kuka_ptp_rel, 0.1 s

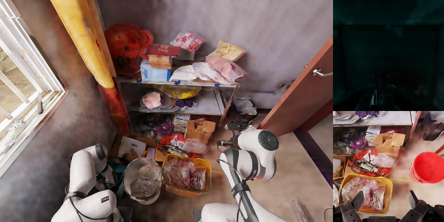R joints -2 -64 -9 -163 -6 127 -6, 346 -374 801, 46 -1 -89, 0 -100 1, 89. L joints 27 90 -2 -107 -8 197 139, 336 476 29, 1 -1 -100, -97 26 -1, 14. Camera -79 -31 1524, 68 2 -73, 4 -100 1

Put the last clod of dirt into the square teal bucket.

L: PTP_REL {A1 0.10, A2 -4.90, A3 -0.08, A4 -5.27, A5 0.00, A6 0.43, A7 -0.15}
L: GRIP(14.1)
